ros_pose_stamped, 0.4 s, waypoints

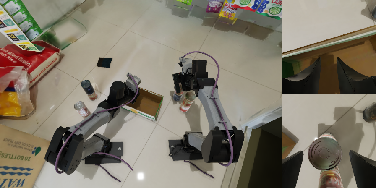R 296 -213 153, 63 18 -76, 27 -96 0, 83. L 284 39 122, 68 -61 -41, -67 -74 -1, 27. Camera -158 19 900, 48 0 -88, -3 -100 -2
right_pose: {position: {x: 0.2963, y: -0.2125, z: 0.1535}, orientation: {x: -0.928, y: -0.131, z: -0.346, w: 0.046}}
right_gripper: {position: 0.0826}
left_pose: {position: {x: 0.2843, y: 0.0386, z: 0.1223}, orientation: {x: 0.781, y: -0.307, z: 0.509, w: 0.192}}
left_gripper: {position: 0.0269}

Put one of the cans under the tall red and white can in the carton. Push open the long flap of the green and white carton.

right_pose: {position: {x: 0.2963, y: -0.2125, z: 0.1534}, orientation: {x: -0.928, y: -0.131, z: -0.346, w: 0.047}}
right_gripper: {position: 0.0822}
left_pose: {position: {x: 0.2893, y: 0.0400, z: 0.1272}, orientation: {x: 0.782, y: -0.298, z: 0.513, w: 0.192}}
left_gripper: {position: 0.0264}
